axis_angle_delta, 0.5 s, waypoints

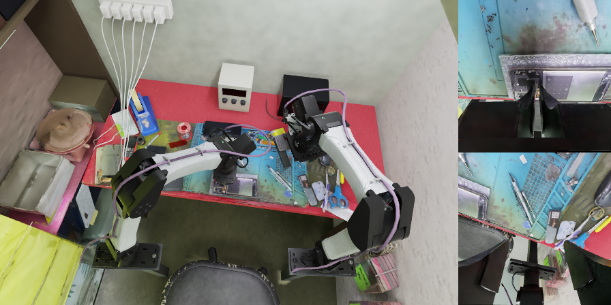R 285 -225 143, 24 8 -97, 34 -94 0, 86. L 256 8 33, 26 -1 -97, -7 -100 -1, 6. Camera -115 -6 919, 48 0 -88, 3 -100 1

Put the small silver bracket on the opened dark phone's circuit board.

right rotation: 0.17 -0.92 0.35 0.1; gripper: 8.7
left position: 0.0 0.4 4.1; rotation: -0.95 -0.31 0.00 1.0; gripper: 1.6
